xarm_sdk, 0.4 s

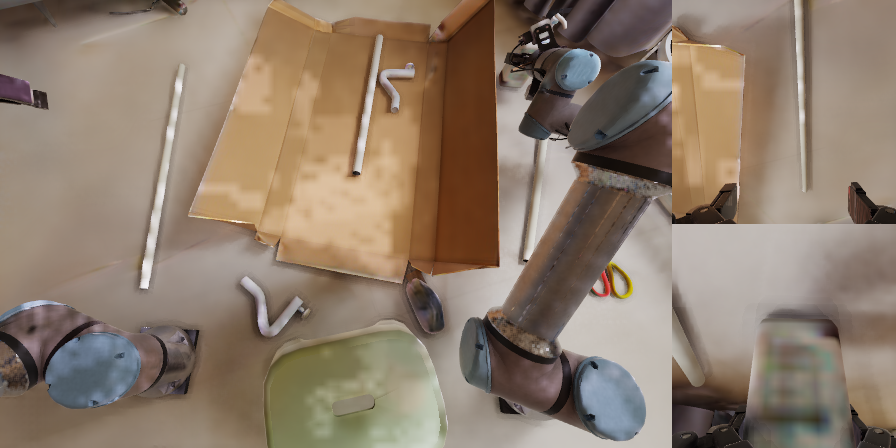R 877 -519 91, 81 -11 -58, 13 99 0, 75. L 371 488 431, 50 2 -86, -1 100 1, 88. Camera 76 1 756, 35 4 -94, 5 -100 -2
right.set_servo_cartesian([876.9, -519.3, 91.4, -179.7, 54.9, 172.9])
right.set_gripper_position(731)
left.set_servo_cartesian([370.6, 488.1, 430.5, 179.1, 30.2, -179.9])
left.set_gripper_position(850)

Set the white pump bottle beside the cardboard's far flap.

right.set_servo_cartesian([867.4, -518.7, 99.5, -179.8, 54.8, 172.9])
right.set_gripper_position(850)
